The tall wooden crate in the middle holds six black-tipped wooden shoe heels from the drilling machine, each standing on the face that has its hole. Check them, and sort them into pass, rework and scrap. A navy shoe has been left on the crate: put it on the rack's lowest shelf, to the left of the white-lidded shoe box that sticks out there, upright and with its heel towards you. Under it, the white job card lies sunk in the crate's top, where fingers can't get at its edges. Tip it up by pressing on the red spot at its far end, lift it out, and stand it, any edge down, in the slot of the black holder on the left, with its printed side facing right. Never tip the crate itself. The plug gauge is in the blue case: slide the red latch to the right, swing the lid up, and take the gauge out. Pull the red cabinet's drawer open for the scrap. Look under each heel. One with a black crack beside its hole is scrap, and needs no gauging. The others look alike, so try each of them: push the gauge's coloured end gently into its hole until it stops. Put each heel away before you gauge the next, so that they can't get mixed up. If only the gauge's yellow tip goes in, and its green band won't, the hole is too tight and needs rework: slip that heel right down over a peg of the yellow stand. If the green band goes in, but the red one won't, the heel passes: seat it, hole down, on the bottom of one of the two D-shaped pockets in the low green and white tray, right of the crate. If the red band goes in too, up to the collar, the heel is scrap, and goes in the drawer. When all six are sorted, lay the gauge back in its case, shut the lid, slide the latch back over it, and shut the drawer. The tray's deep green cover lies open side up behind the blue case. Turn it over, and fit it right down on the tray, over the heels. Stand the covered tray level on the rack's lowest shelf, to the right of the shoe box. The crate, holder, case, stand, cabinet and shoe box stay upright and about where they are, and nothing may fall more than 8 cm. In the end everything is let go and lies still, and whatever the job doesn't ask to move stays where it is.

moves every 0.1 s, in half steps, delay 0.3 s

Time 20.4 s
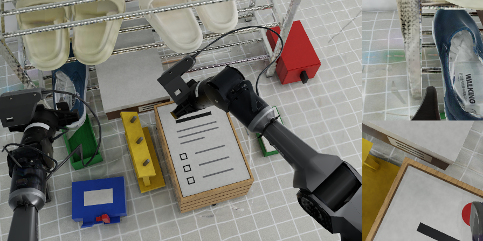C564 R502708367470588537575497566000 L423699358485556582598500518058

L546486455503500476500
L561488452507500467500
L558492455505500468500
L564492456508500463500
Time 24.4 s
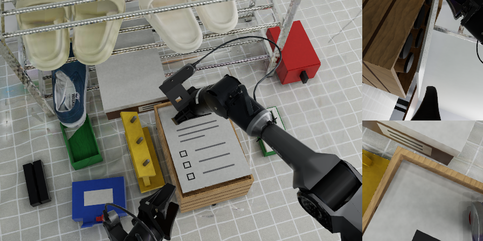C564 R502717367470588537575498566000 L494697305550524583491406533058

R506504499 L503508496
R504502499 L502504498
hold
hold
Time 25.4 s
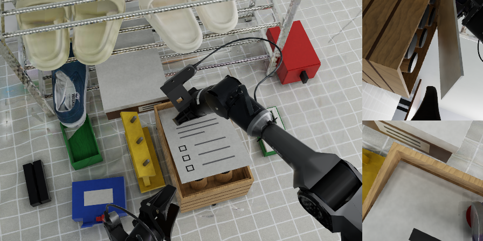C564 R503718367470588537575498566000 L495699305550525583492406533058

L527498559493498494500
L525504554495498497500
L526506550
L524502552
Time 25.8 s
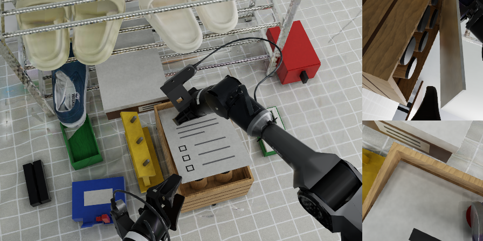C564 R503718367470588537575498566000 L499699312550528582491408537058

L515494538503498495500
L505490524503498495500
L499486512503498495460
L496486509501498496460
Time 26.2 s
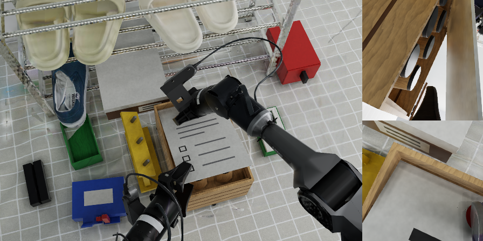C564 R503718367470588537575498566000 L503702319550531581492409540058

L496486509501498496460
L496486509501498496477
L497490505501498496493
hold
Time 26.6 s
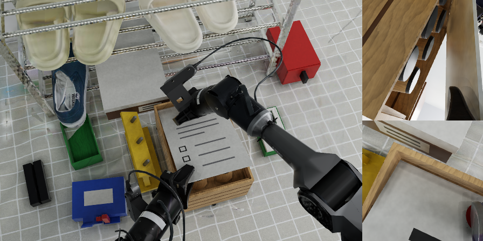C564 R503718367470588537575498566000 L503702320550530581492408539016

hold
hold
R506472501
R514444501
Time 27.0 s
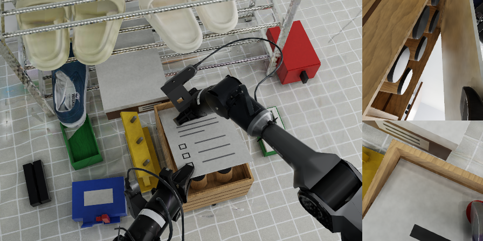C564 R503718367471589536575498566000 L503700321550528582490408538003

R530422504502500500534 L500488498
R539406510505502503534 L503474495
R545400511505502505524 L504462493
R531428509505500505506 L503468495
R545452511 L493454492503500505498
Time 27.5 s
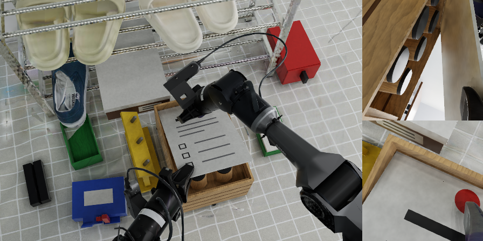C564 R508711367473590534575497566028 L503700321550529582490408539003

R558468516 L484438490507502508498
R577474522 L476422487510502510498
R559476521 L479432492511502508498
R559480521505502503500 L465446491513500515498
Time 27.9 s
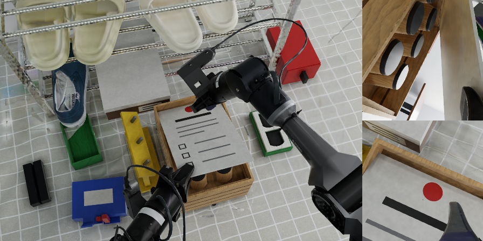C564 R516703368472590535575498566034 L503696319550533580492409542003

R563484521507504504500 L454460484512502521498
R576488526507504504500 L446466476513504527498
R558486524507504506500 L459472481510504522498
R555492528509506506500 L459476479512504523498
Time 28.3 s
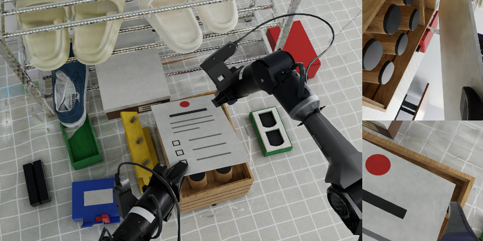C564 R526702370473590534575498566034 L498689318549533581498408539003

R559498529509510506500 L455476478513506527498
R571504533511512506500 L446474474516508532498
R555500530511510506500 L459480481513506525498
R555504532511512506500 L461480482511508525498
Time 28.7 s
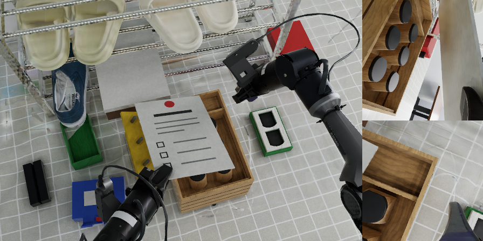C564 R539704373473590535578498563034 L490685314546536581511407535003

R556508534513514507500 L455480478509508524498
R567516539513518507500 L448478475510508529498
R552508533511514504500 L463476480512508521498
R554510534511516504500 L465476482512508523498
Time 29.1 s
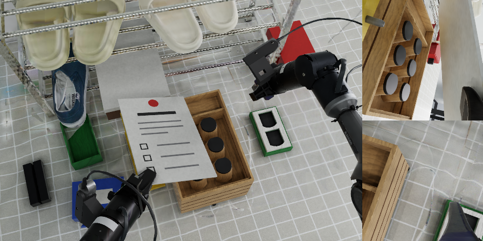C564 R548707376474589538581499558034 L482684312543539581525408531003

R558514537513518505500 L461478484511508525498
R569522539513520507500 L453478482510508529498
R554514534511516504500 L466480485510508522498
R554516536511516504500 L468482487508508522498
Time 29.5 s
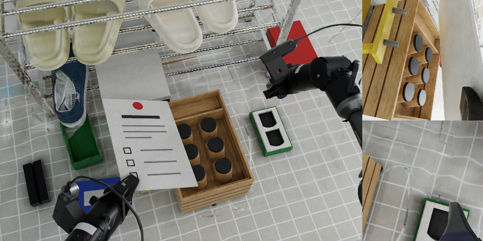C564 R559712380477588542587499550034 L473683308540543581539412527003

R558524537511518504500 L462484486507506526498
R569532541511520504500 L456484487506506530498
R556526534509516504500 L468484489505506524498
R558524535509516504500 L468488489505506526498
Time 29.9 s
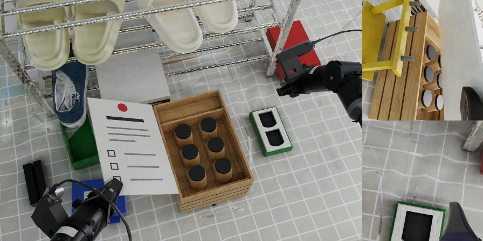C564 R569716384479586547591499542034 L466683306536548580552418525003

R562526537509518504500 L463492490502506527498
R573532542511522504500 L455494489502504531498
R558524535510518502500 L467492491502504527498
R534510523508510502500 L457500493499504533498
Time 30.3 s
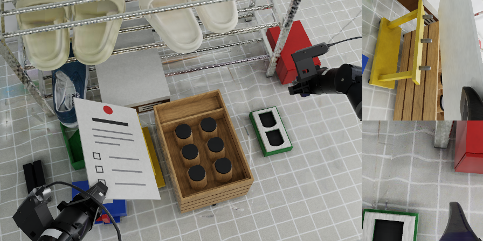C564 R578721387482585550594500534034 L460683305532552580560424525003

R513498517506504499500 L444506494497504542498
R503494513506502499500 L430512493494502550498
R503494513506502499500 L427518497491500551498
R503494513506502499500 L427520499489500551498
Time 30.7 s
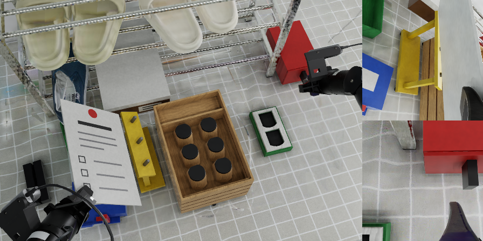C564 R586726390485584553596501527034 L451684303522558579573437526003

R503494513506502499500 L428524501487500550498
R502494511 L425522505487498552498
R501496506 L421520506489498553498
R501496504 L418522509491498551498
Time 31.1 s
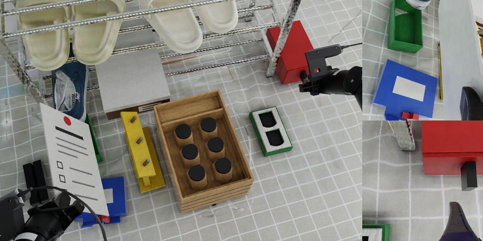C564 R586725391485583554596500526034 L440688301505567574587461529003

L424526513494500546498
L442522512497500534498
L456530513497500522498
L464534515499500514498
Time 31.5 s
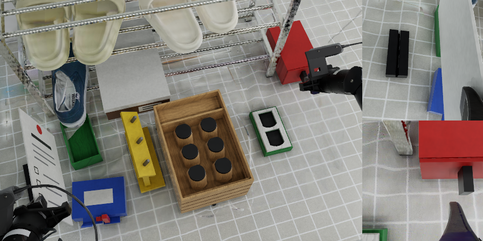C564 R586725391486582555597499526034 L428692301487571569593485533003

L470530514502500511498
L475526513502500509498
L481520514503500505498
L485516513
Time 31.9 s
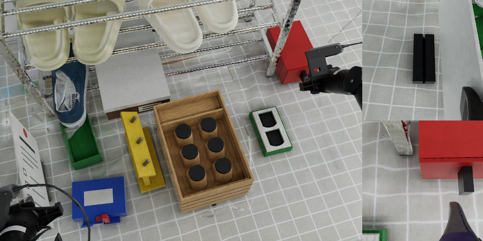C564 R586725392486582555597499526034 L420699302478572566594498534003

L489514514504502503498
L489512512
L489512512504500503498
L489512512
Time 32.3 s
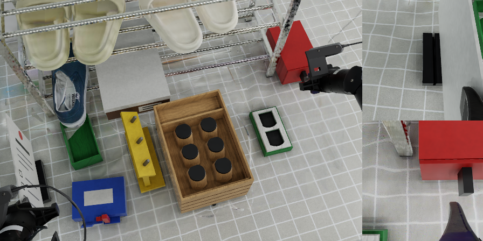C564 R586725392486582555597499526034 L418702302477572565594500534003

L492508511
L494504509
L498500508
L498498508
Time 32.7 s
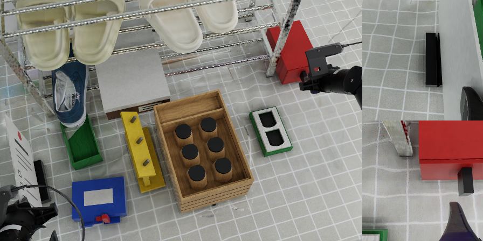C564 R586725392486582555597499526034 L416704303476572565594501534003

L500498508
L500500508
L501500506
L501500504
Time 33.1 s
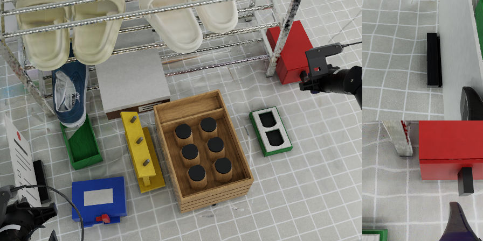C564 R586725392486582555597499526034 L416705303476572565594501534003

hold
hold
hold
hold
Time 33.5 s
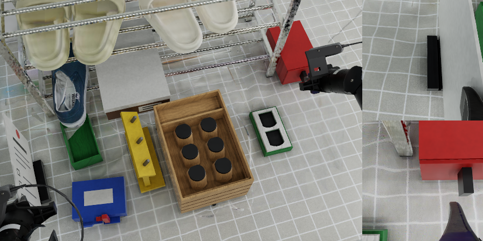C564 R586725392486582555597499526034 L415704304475571566594500535003

R496510507504500501500 L496504499
R495522515506500501500 L493506496500502498498
R490540527511500504500 L493510496
R485556534513500505500 L495512497
R485558534510500502500 L496512497
R485552532506500501500 L496512499
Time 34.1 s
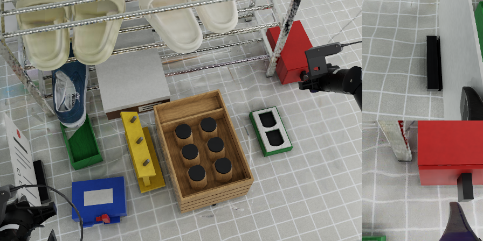C564 R586727394485580558597499526034 L415705304477571567594500533003

R488532518502498500466 L496512499
R490512508502498500466 L496512499
R501500488502498500480 L496514497
R508498471502500498492 L498518498
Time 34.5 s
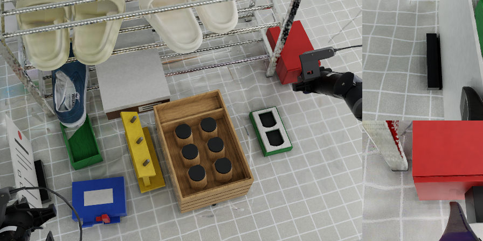C564 R585735399484577561597500525027 L415707304477571567594499533003

R516498444502502500491 L500524498
R520500424500502500491 L503528496
R514498444 L505522497
R514498442 L502510498
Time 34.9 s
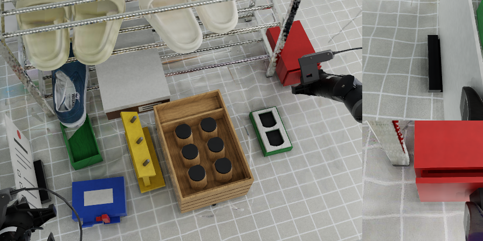C564 R585737395483577561596500526010 L414709304476570568594500533003

R516498432
R513498446
R511498445
R511498447
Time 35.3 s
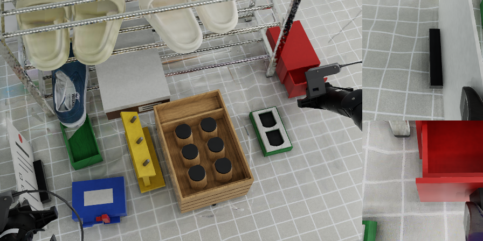C564 R588737385484577561597500526010 L414711304476571567594499534003

R512498443
R508498463
R507496469
R504496470
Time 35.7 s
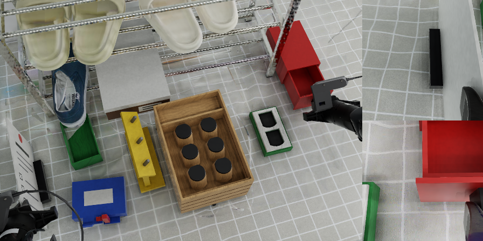C564 R590737376484577562597500526010 L414711304476571567594499534003

R505496468
R504496472
R503496476
R503496476
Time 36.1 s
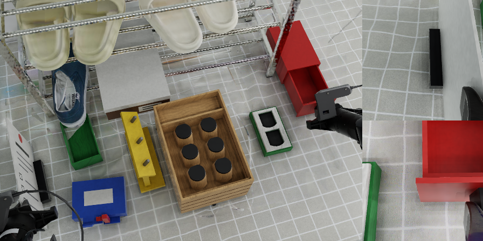C564 R591737373484577562597500526010 L414711304476571567594499534003

R503496478
R503496478
R502494482
R501494488
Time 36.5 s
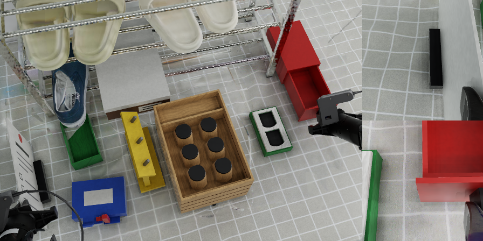C564 R592737369484577562597500525010 L414711304476571567594499534003

R502494492
R501494494
R501494496
R501494496
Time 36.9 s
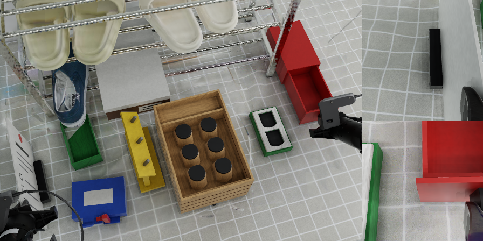C564 R592737367484577562597500525010 L414711304476571567594499534003

R501496496
R500496498
R500496500
R500496502
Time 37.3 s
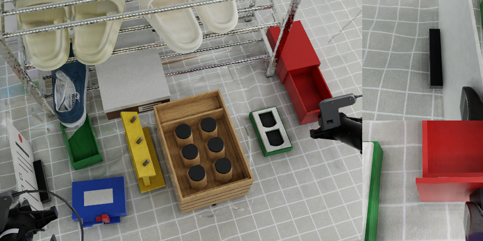C564 R592737367484577562597500525010 L414711304476571567594499534003

R500496502
R500496502
R500496502
R500496502
R500496502
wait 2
R500498502500500500525 L491500496502500492498
R500498502500498500525 L481500492503498484498
R502480492498500500519 L485500495503498486520
R502468480494500499500 L492498498502500492520
